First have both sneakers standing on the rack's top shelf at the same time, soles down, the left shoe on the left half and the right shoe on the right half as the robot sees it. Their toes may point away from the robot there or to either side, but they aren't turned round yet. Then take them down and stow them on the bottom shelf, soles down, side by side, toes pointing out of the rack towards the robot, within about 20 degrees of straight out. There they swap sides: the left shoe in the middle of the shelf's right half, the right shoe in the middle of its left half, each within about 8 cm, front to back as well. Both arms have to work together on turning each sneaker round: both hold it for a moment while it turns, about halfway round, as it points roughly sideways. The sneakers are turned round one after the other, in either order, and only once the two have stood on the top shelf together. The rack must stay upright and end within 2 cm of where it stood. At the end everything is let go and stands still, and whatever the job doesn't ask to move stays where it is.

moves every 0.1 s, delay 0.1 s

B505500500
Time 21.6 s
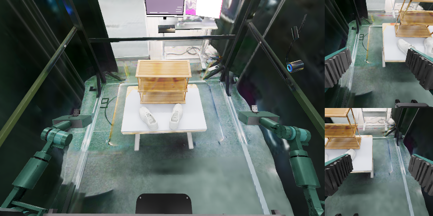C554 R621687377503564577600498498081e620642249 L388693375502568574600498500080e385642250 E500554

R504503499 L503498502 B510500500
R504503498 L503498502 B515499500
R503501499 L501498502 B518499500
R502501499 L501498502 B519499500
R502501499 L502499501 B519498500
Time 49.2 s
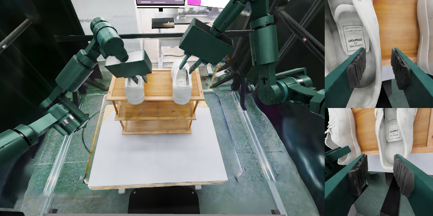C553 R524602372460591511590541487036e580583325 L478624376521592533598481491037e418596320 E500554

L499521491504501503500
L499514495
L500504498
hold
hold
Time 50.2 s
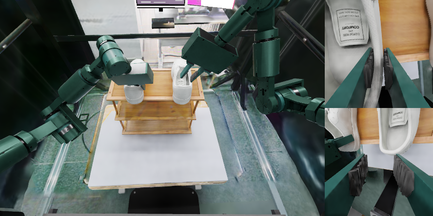C553 R524604356454589509589546502036e582595320 L478630373519592535598484490014e416600317 E500554

R506514449504484505500 L500499500500500500488
R507519453504483505500 L499483495500502500488
R507522456505482505500 L499468491500504500490
R507526462505482505500 L498474470500513499490
R507528467505482505500 L496487449501522500490
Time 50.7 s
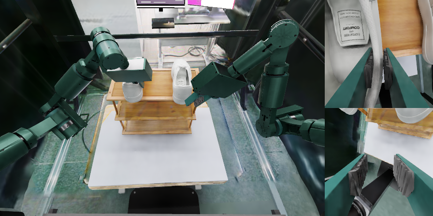C553 R528614331445583500578552534036e589612309 L478620368523591534597483480013e416600318 E500554

R508531473505482505500 L494497440500525500490
R508533476504482506500 L494498440500524500490
R508534478504482506500 L495498440500524500490
R508534478505482505500e535520477 L495498440500525500490
R508533478505482505500e535516478 L495499441500525500490
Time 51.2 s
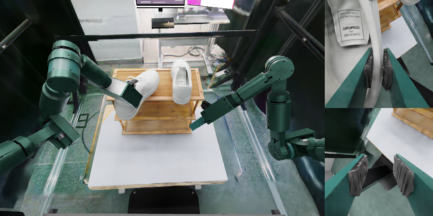C553 R531628320438578489558554561036e601625297 L474620338534592521581484443013e412607314 E500554

R509533478505482505500 L494500441500524500490
R509533478504482505500 L498513445500524499490
R509534478504482505500 L502526449500525499490
R508533478505482505500 L506543463500521500490
R508533478505482505500 L510555477500517500490
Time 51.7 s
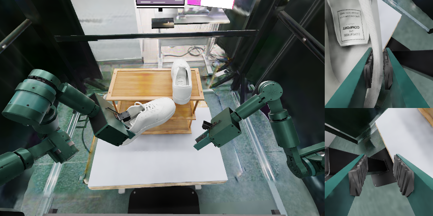C553 R535647308437573474524550583036e617632285 L475629309542591503543484411013e408618303 E500554

R508533478504482506500 L511561485500513500490
R508533478504482506500 L512562489500512500490e477524467
R507533479505482505500 L512562490499512500490e483520469
R506533480505482505500 L513563489499512500490
R493531488504483505500 L513562490500512500490
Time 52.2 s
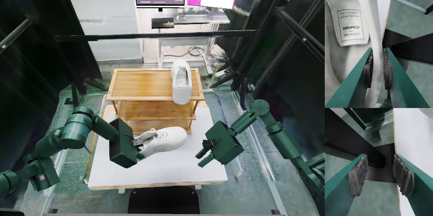C553 R538664297441570460489542590036e621633279 L481662302541591492520483404014e396629289 E500554

R480530496504484505500 L513561490500512500490
R465518509503490503500 L513559490500512500490
R456507519501496501500 L513558490500512500490
R453500523 L511548492500510500490
R456499523 L508538494500508500490
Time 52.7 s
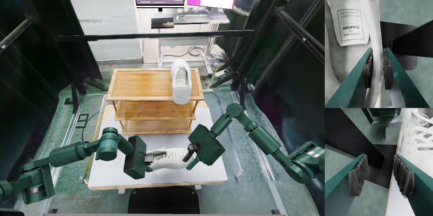C553 R524674300445569453473539588036e611632284 L486690298538591485501483401014e394632283 E500554

R465498519 L505519497500504500490
R472498515 L502505499
R486499508
R495499502
hold
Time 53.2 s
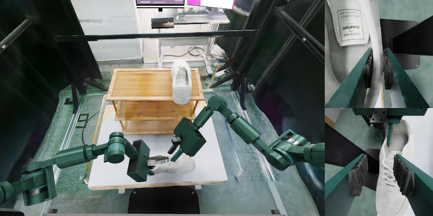C553 R510673308445569453473538588036e597627292 L488698297537591483496483402014e396632283 E500554

hold
hold
R490516493500501498500
R480531486499502497500
R478530483
R481525484499501499500
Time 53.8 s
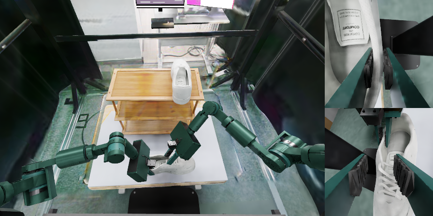C553 R505681305446571454475539589036e594627290 L488698297537591483496483402014e396632283 E500554

R484520486
R486517488
R492510493500500500464
R496503497500500500464
R499501499500500500473
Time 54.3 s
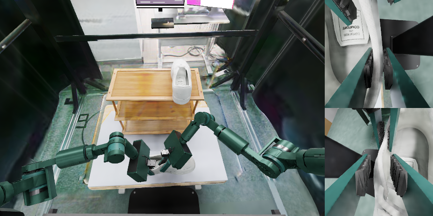C553 R499689300446571454476540589022e588628286 L488698297537591483496483402014e396632283 E500554

R499500499500500500484
R499500500501500500487
R500501501501500500487
R500501500500500500487
hold
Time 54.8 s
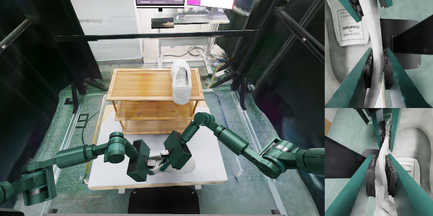C553 R499689299446571454477540589014e589629285 L488698297537591483495484401014e396632283 E500554

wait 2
R500500500500503500490 L500500501500503500490
R500500500500506500490 L500500501500506500490
R501502500500510500490 L500500504500510499490
R501502501500513500490 L500501506500513499490
R502502502500516501490 L502502508500515500490
R502503503500518501490 L503502510500517500490
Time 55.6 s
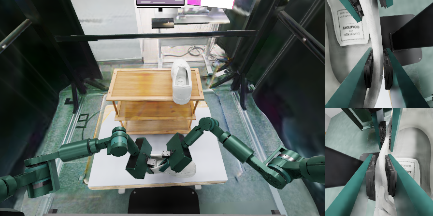C553 R499690299439571463492540591014e593633278 L488699299534591477478484404014e399629288 E500554

R502504504500519500490 L503502512500518500490
R503505504500519499490 L504502513500518500490
R503505505499517500490 L505502513500516500524
R502504505499516500490 L504503512500514500524
R502504506499517500490 L502494516500512500518
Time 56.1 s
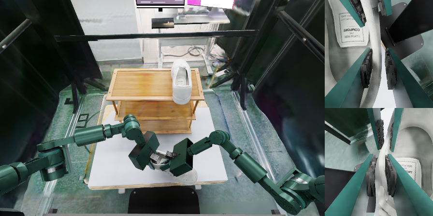C553 R500693302431571485522540589014e599638262 L490700305526591467450483415024e409622298 E500554

R502504506500517500490 L499486520500509500507
R502505507500517500490 L497474526501504500500
R501504507499516501490 L494465530
R506510518500517501490 L481463527502493496500
R510515531502518501490 L468465521502486493500
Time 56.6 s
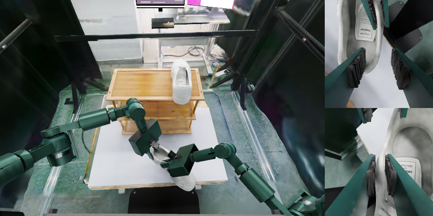C553 R502695307429570507548540578014e598639248 L490687317526590466444485418037e410615305 E500554

R512520542504521502490 L458479516503481492500
R513522547504525503490 L458488513504479490500
R513520552503525503490 L457493511503478489507
R512518555503524502490 L457492511503478489507
R509512559503523501490 L457492510504478490506e445514449
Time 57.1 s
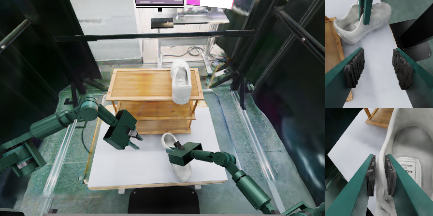C554 R506707329438567540575537555014e589640242 L467677323552584485478496403042e373623294 E500554

R506507560502522501490 L457492510504477490500e451511445
R504504558501519502490e475492532 L458493509503477490500
R503502556501518502490e478491537 L458493510504478490500
R502510537501511500490 L464494508503482492500
R499516518501504500490 L470496506502485494500
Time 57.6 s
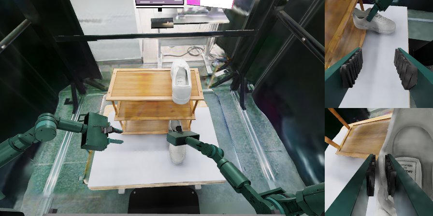C554 R509712360456564563590536526014e576636255 L444672330568572518523502403046e349627267 E500554

R500512506 L484498503502492497500
R502503503 L495502499
L499502499
hold
hold
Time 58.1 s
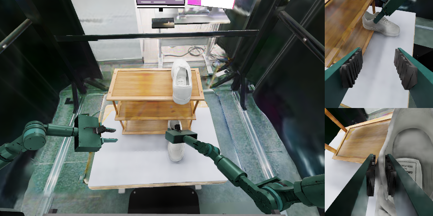C554 R511714363456564563589537525014e580634263 L444670332568569524531502405046e348625261 E500554

hold
R500500499500500500524 L492498512501497499500
R501500499500500500524 L484495525501493497500
R501499498499501501518 L476492538502490495500
R501498498500501501507 L472491546503487493500
R507490490 L470490550503486493500
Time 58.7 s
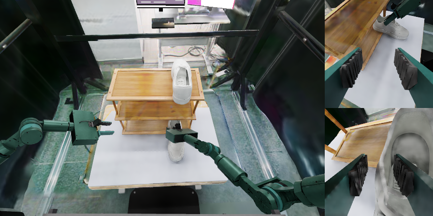C554 R513712364457563564590536526036e579634259 L435667347568564536545502411046e347624262 E500554

R512483481 L470490550502486493500
R517482466495502498500 L484500551502488494500
R520483453491502495500e481493444 L499510551502490495500
R515496446485504492506e471484455 L516516538501495497500
R511507446482505488506 L526520526
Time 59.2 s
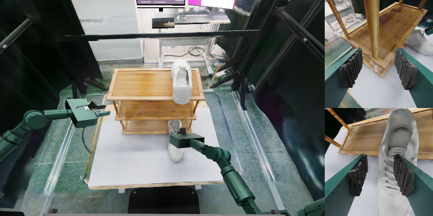C554 R520704349461570559592533521038e574633242 L428668370566556551561500421046e352626267 E500554

R506509445481505489507 L523517517
R509509447482504488500e505501494 L516511513
R508519450482504488506e504502502 L508506507500500500460
R509528454483504488500 L504502503500500500460
R505540472489503493500 L501501500501500501463
